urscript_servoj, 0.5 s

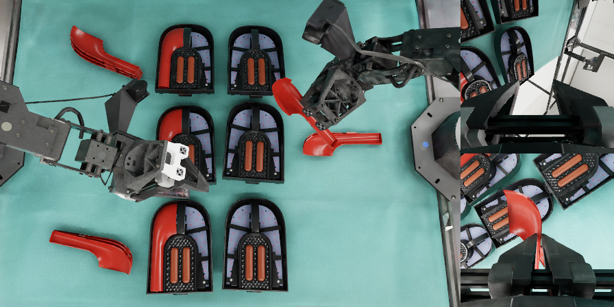R joints -13 -18 47 9 33 18, 56 -146 140, 3 49 -87, 81 -52 -26, 4. L joints -14 -7 40 2 4 -105, -102 39 180, -18 -78 -60, 9 -62 78, 46. Camera -192 -10 791, 23 -1 -97, 1 -100 1
servoj([-0.2247, -0.3191, 0.8185, 0.1501, 0.5713, 0.3091]) # right
rq_move(239) # right
servoj([-0.2407, -0.1282, 0.6996, 0.0345, 0.0718, -1.8396]) # left
rq_move(79) # left

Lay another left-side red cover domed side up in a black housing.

servoj([-0.2386, -0.2209, 0.8201, 0.2041, -0.0014, 0.7539]) # right
rq_move(255) # right
servoj([-0.0463, -0.0868, 1.0253, -0.0053, -0.9026, -1.5985]) # left
rq_move(78) # left
